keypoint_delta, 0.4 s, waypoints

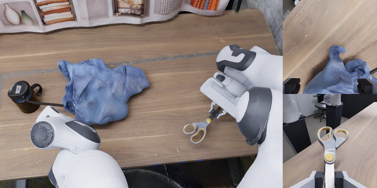R 279 1033 471, -51 69 -51, -72 -2 69, 14. L -232 976 388, 7 90 42, -77 -22 60, 77. Camera 1127, 0 88 47, 100 0 0

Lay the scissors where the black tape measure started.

R539548512504495494521496472 L489536500486491506502497516
